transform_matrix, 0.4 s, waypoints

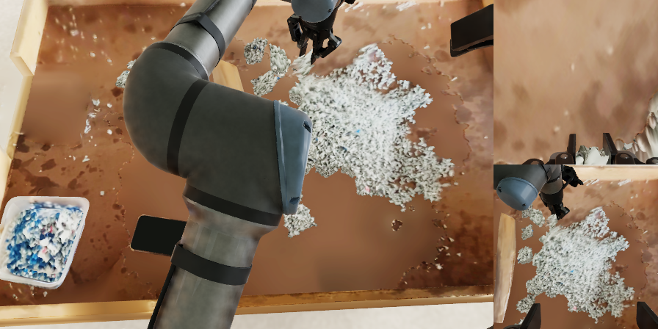R 380 -307 433, 49 0 -87, 1 -100 1, 88. L 739 -215 31, -1 1 -100, -67 -74 0, 28. Camera 67 6 767, 46 -6 -89, -7 -100 3
right matrix: 0.874 0.013 0.486 0.380 0.018 -1.000 -0.004 -0.307 0.486 0.013 -0.874 0.433; gripper: 0.088
left matrix: 0.741 -0.672 -0.008 0.739 -0.672 -0.741 0.006 -0.215 -0.010 0.001 -1.000 0.031; gripper: 0.028

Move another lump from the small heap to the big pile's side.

left matrix: 0.741 -0.671 -0.004 0.740 -0.671 -0.741 0.005 -0.215 -0.006 -0.001 -1.000 0.033; gripper: 0.000
